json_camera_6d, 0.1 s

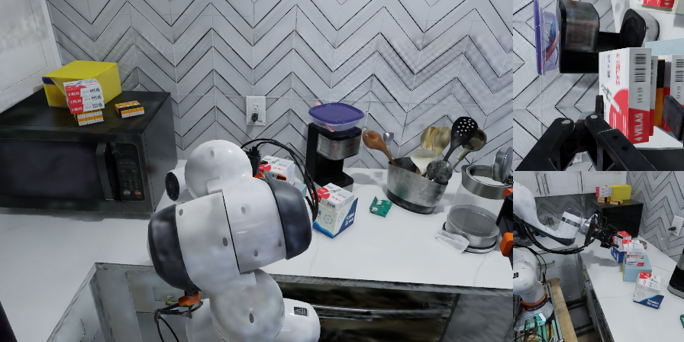R 18 3 1175, 63 -10 77, -14 96 24, 57. Camera 835, 1 -86 -51
{"arm": {"position": [0.018, 0.003, 1.175], "rotation": [0.763, 0.256, -0.594, -0.137, 0.961, 0.238], "gripper": 0.057}}

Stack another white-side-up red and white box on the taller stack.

{"arm": {"position": [0.031, 0.008, 1.195], "rotation": [0.762, 0.284, -0.582, -0.120, 0.945, 0.305], "gripper": 0.057}}
